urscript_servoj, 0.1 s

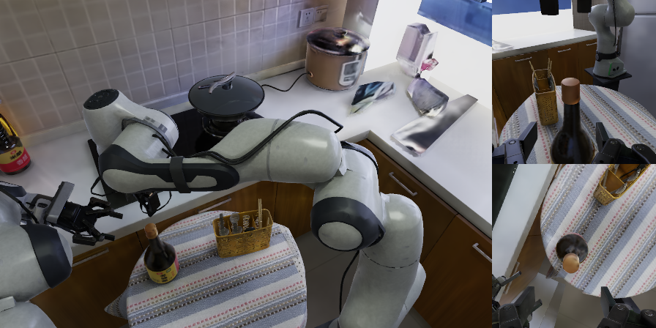R joints 23 14 28 -86 -6 99 108, 428 126 396, 0 0 -100, -83 -55 1, 75. L joints -8 22 23 -110 -54 73 146, 473 216 279, -40 -85 -35, -91 42 0, 69. Camera -168 61 1145, 63 -24 -74, -36 -93 0
servoj([0.4068, 0.2442, 0.4857, -1.5025, -0.1007, 1.7217, 1.8815]) # right
rq_move(36) # right
servoj([-0.1454, 0.3899, 0.4046, -1.9127, -0.9490, 1.2813, 2.5425]) # left
rq_move(54) # left

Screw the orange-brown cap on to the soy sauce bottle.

halt
